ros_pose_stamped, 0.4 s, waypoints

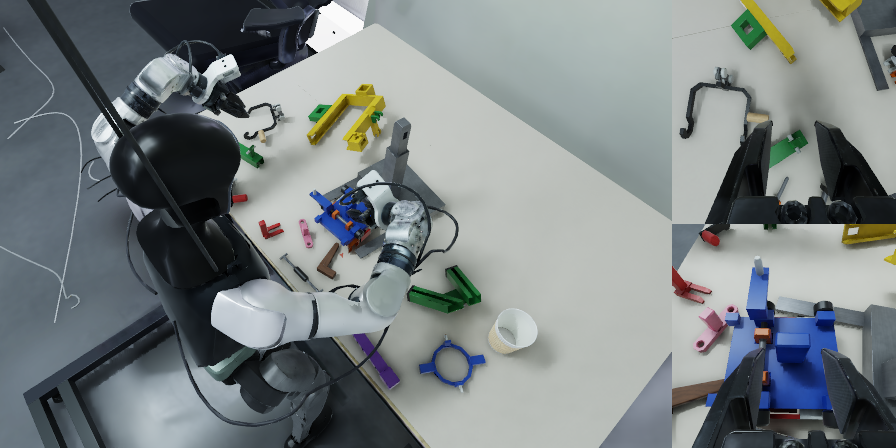R 325 -7 79, -7 81 -59, 100 9 0, 39. L 268 318 161, 61 -26 -74, -32 -94 7, 31. Camera -35 -357 824, 34 40 -85, 76 -65 0
right_pose: {position: {x: 0.3250, y: -0.0074, z: 0.0791}, orientation: {x: -0.601, y: -0.657, z: -0.309, w: 0.334}}
right_gripper: {position: 0.0388}
left_pose: {position: {x: 0.2682, y: 0.3180, z: 0.1608}, orientation: {x: 0.923, y: -0.140, z: 0.346, w: 0.091}}
left_gripper: {position: 0.0309}

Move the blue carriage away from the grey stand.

right_pose: {position: {x: 0.3230, y: 0.0096, z: 0.0633}, orientation: {x: -0.601, y: -0.657, z: -0.309, w: 0.333}}
right_gripper: {position: 0.0389}
left_pose: {position: {x: 0.2682, y: 0.3180, z: 0.1607}, orientation: {x: 0.923, y: -0.139, z: 0.346, w: 0.091}}
left_gripper: {position: 0.0319}
